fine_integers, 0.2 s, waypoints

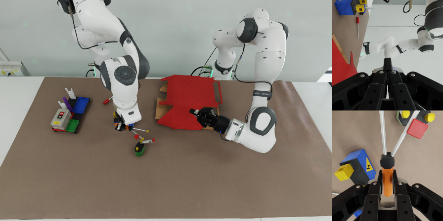R 572 -203 118, -6 -14 -99, 96 -29 -2, 18. L 541 106 194, -51 -86 1, 1 0 100, 1. Camera 1059 -56 891, -60 5 -80, 3 100 4
57202,-20347,11766,24563,18185,-2027,1831,54087,10571,19429,15271,-4075,-4244,51

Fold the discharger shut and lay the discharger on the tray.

58443,-22009,11069,23956,18515,-2407,48,54610,11267,18905,15320,-4230,-4220,77
